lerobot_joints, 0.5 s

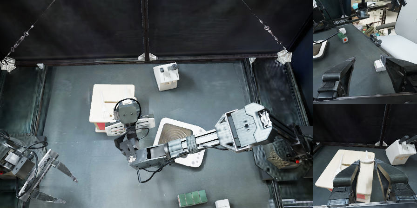R joints 7 39 -15 -78 84 114, 145 67 171, 96 14 -23, 15 -99 1, 28. L joints -31 -46 85 -5 -25 4, -128 234 159, -48 -84 -25, -87 49 0, 54. Camera -265 -12 972, 45 -2 -89, -4 -100 0
{"right_j1.pos": 6.7, "right_j2.pos": 38.9, "right_j3.pos": -14.6, "right_j4.pos": -78.2, "right_j5.pos": 83.6, "right_j6.pos": 113.7, "right_grip.pos": 43, "left_j1.pos": -30.9, "left_j2.pos": -46.3, "left_j3.pos": 85.1, "left_j4.pos": -4.9, "left_j5.pos": -24.9, "left_j6.pos": 4.3, "left_grip.pos": 82}

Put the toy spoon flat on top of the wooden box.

{"right_j1.pos": 7.7, "right_j2.pos": 43.1, "right_j3.pos": -20.2, "right_j4.pos": -80.7, "right_j5.pos": 85.2, "right_j6.pos": 112.7, "right_grip.pos": 0, "left_j1.pos": -30.9, "left_j2.pos": -46.3, "left_j3.pos": 85.1, "left_j4.pos": -4.9, "left_j5.pos": -24.9, "left_j6.pos": 4.3, "left_grip.pos": 83}
